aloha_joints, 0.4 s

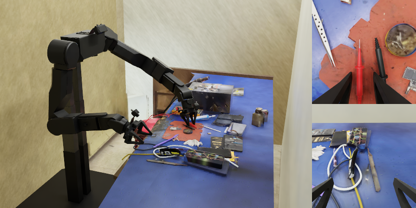R joints 4 6 -2 -105 -5 0 31, 445 -240 95, 94 -2 -35, -1 -100 2, 99. L joints 52 -30 -71 63 59 -8 -48, 554 172 16, 32 -27 -91, -64 -77 0, 35. Camera 1003 -1598 799, -33 88 -34, 94 35 0
[0.901, -0.520, -1.246, 1.093, 1.027, -0.144, -0.839, 0.35, 0.077, 0.103, -0.031, -1.833, -0.083, -0.009, 0.544, 0.99]

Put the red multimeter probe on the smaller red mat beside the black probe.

[0.917, -0.549, -1.230, 1.154, 1.039, -0.122, -0.888, 0.36, 0.081, 0.103, -0.031, -1.830, -0.083, -0.008, 0.538, 0.99]
